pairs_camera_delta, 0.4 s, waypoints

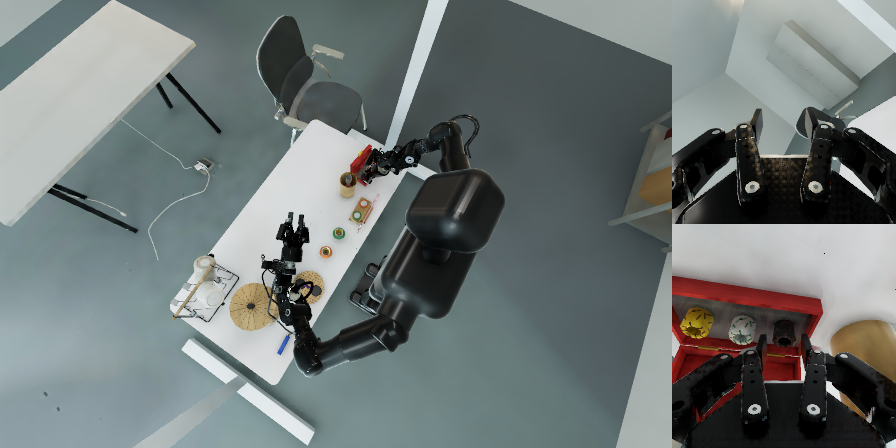R 150 -250 1389, -41 4 91, -49 83 -25, 39. L -142 -29 972, 10 -99 10, 62 14 77, 48. Camera 1297, 0 -30 -95

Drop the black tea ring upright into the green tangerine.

R: position x=-5 y=+1 z=+11 rotation rx=-0.1 ry=-0.1 rz=+0.1 grip=-1 | L: position x=+0 y=+0 z=+0 rotation rx=+0.1 ry=+0.0 rz=+0.0 grip=+1
